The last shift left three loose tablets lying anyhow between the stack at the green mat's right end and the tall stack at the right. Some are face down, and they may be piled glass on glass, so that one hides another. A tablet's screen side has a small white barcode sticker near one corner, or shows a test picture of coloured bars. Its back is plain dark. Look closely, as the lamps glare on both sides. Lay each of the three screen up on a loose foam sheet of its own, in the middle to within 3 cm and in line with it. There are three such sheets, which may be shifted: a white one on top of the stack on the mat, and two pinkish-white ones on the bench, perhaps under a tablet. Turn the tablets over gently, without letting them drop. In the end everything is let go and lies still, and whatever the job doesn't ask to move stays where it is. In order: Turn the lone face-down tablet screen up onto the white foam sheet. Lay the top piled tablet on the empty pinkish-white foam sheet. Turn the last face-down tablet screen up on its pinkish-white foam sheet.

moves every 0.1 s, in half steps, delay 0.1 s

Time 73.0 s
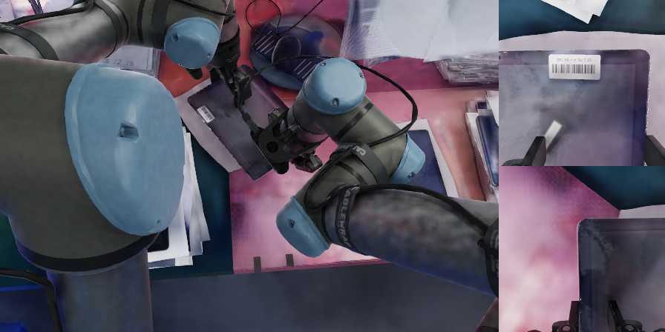C563 R514688360483596520440474575027 L485689396505600494438508578085

R476498533502490502500 L477508515498490500500
R483498525502492502500 L486508509498492500500
R481500523 L486512509
R483504521502496502500 L488516507498496498500
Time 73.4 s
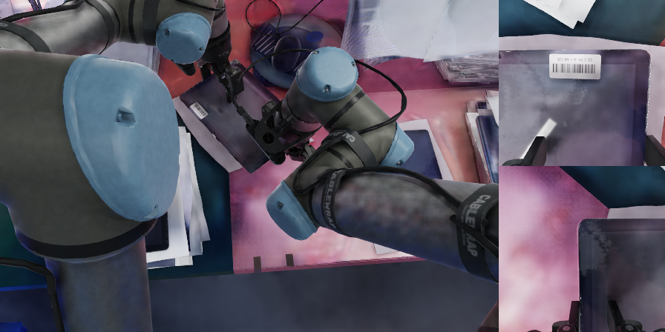C563 R512689364483597520436474572027 L480690399505600494434508574085

R481508525502494502500 L484520509
R485504519 L492514506498496498500
R487506515 L496518504
R489508511 L498520502
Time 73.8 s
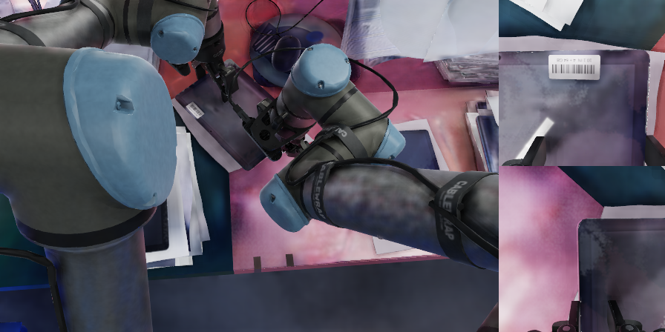C563 R510691367482597519434474570027 L477692401506600494432508573085

R489512511 L498524502498498500500
R490508509502498502500 L498518498
R492506508 L500518496
R494506508 L502518496
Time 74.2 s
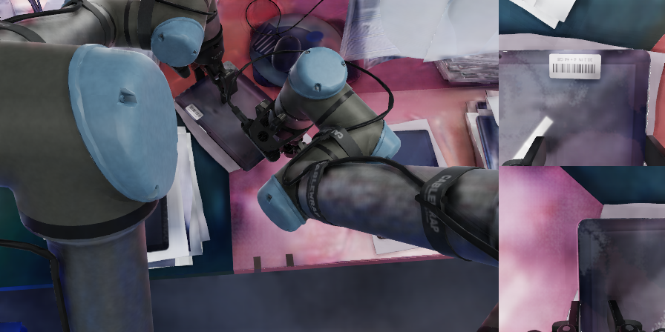C563 R509694368482597519434474570027 L477695402505600494431508572085

R494506506 L502520496
R494508506 L504518494
R494506504 L504516494
R494506504 L504516494
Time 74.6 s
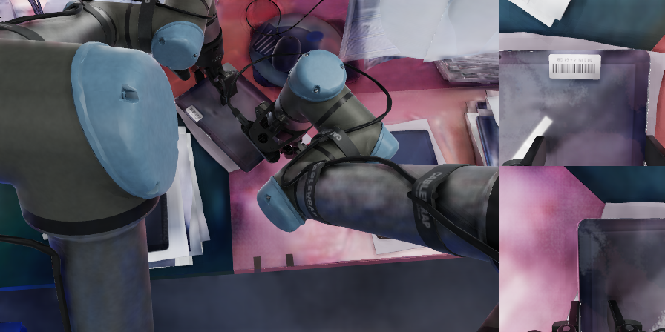C563 R509696368482596519433474570027 L476697402505600494431508572085

R494502504 L504516494
R494504504 L504516494
R494502504 L504514494
R494502504 L504514494
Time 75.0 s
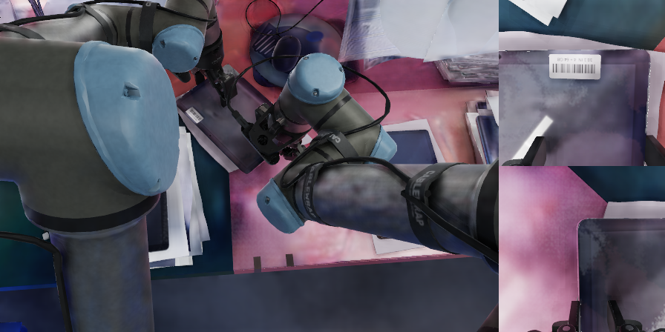C563 R509697368482596519433474570027 L476699402505600494431508572085

R494500504 L504512494
R494500504 L504512494
R494500504 L504512494
R494502504 L504512494
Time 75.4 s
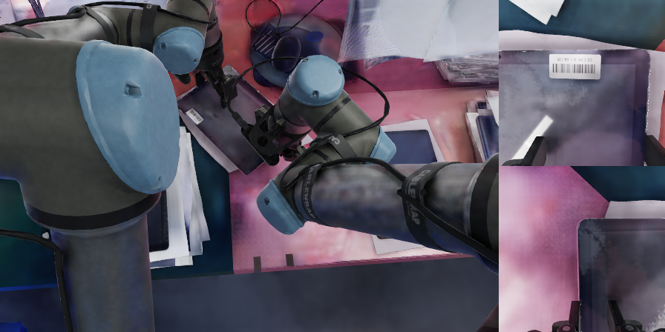C563 R509698368482596519433474570027 L476700402505600494431508572085

R494502504 L504512494
R494500504 L504512492
R494500504 L504512492
R494500504 L504512494
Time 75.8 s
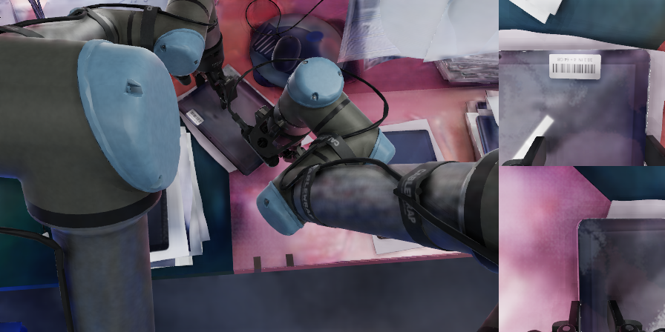C563 R509699368482597519433474570027 L476701402505600495431508572085

R494500504 L504512494
R494500504 L504512494
R494498504 L504508494
R494496504 L504508494
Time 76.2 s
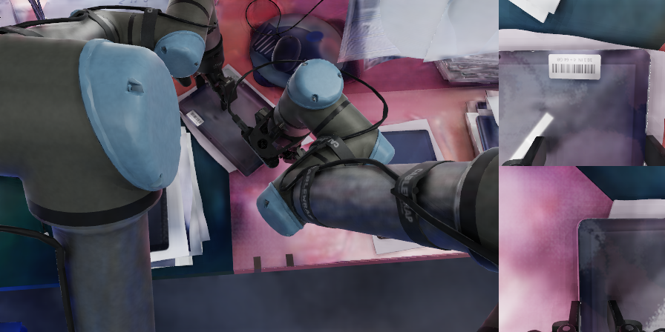C563 R509700368482596519433474570027 L476702402505600494431508572085

R494494504 L504506494
R494494504 L504506494
R494494504 L504506494
R494494504 L504506494
R494494504 L504506494
R494494504 L504506494
R498494500 L500506498
R502494494 L496506502
R504494494 L494504504
R504494492 L492500508
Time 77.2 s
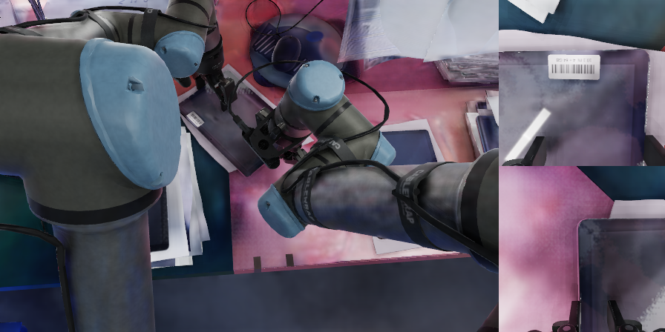C563 R510700368481596519434473570027 L476702402506600494431508572085

R504486496 L494490506
R502476496 L496480506
R504448494 L494452506
R506426494 L492426510
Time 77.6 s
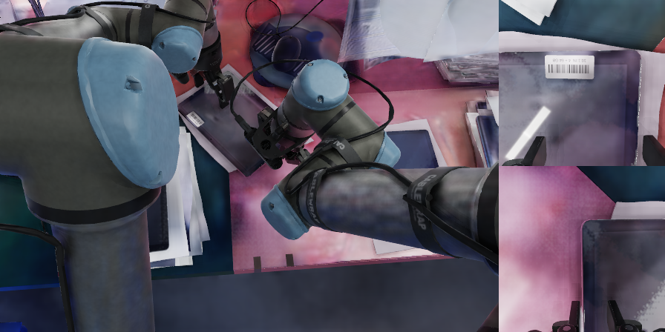C563 R510697367481596519434473570027 L475700403506600493431509572085

R506408492502500500540 L489412511500500500467
R506410492500500500540 L489412511500500500467
R504442494500500500540 L492444508500500500467
R502474498500500500534 L496474504502500500482
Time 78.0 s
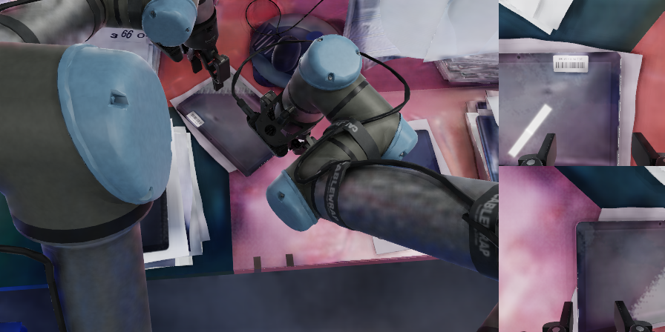C563 R512683365481596520433473570046 L474685405506600493431509572061

R500500500500500500522
R500500500500500500509
hold
hold
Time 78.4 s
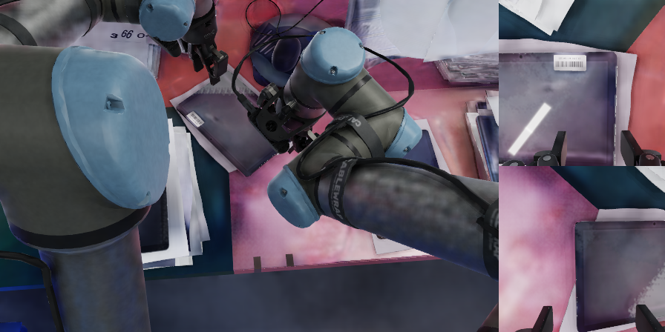C563 R512681365481596520434473570074 L474684405506600494431508572051

R504500500
R514500501500496500500
R528502501500492498500
R544504500498488496500
R558506499498486496500
R572506498496482496500
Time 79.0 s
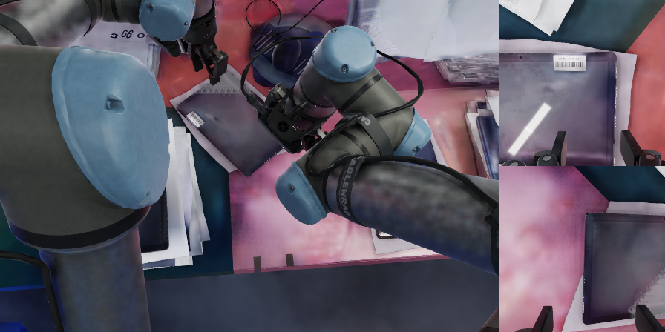C563 R517682365482597518430474566074 L474684405506600494431508572051

R582506494496478496500
R590508492494476494500
R599510487494474494500
R603510481494472496500
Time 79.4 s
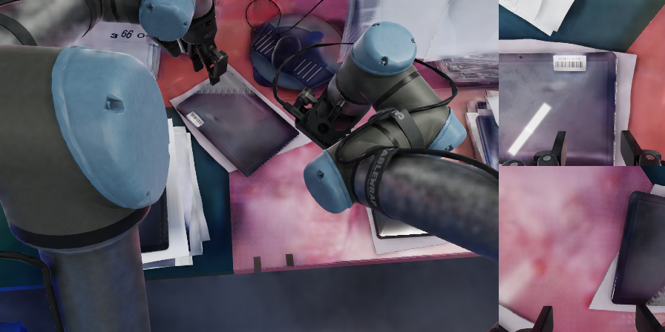C563 R532683365483598513420478557074 L474684405506600494431508572051

R607508475496470498500
R608508469496468500500
R608508465496468502500
R604508459496468504500
